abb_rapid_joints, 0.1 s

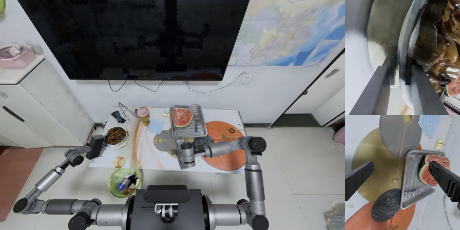R joints 31 92 8 -99 81 91 0, 368 -49 175, 63 14 -76, 74 17 65, 69. L joints -36 1 34 -120 -92 48 -91, 471 466 32, 59 -36 -72, 63 -35 69, 8. Camera -46 -18 1027, 63 0 -78, 0 -100 0
T_ROB_R: MoveAbsJ [31.0,92.1,8.0,-98.8,81.4,91.3,-0.2], vmax, fine, tool0;
T_ROB_R: g_MoveTo 69.5;
T_ROB_L: MoveAbsJ [-35.9,1.0,33.6,-120.3,-91.6,48.1,-91.4], vmax, fine, tool0;
T_ROB_L: g_MoveTo 8.1;

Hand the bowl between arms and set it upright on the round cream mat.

T_ROB_R: g_MoveTo 69.8;
T_ROB_L: MoveAbsJ [-35.7,0.7,33.5,-120.5,-91.5,48.3,-90.8], vmax, fine, tool0;
T_ROB_L: g_MoveTo 20.7;
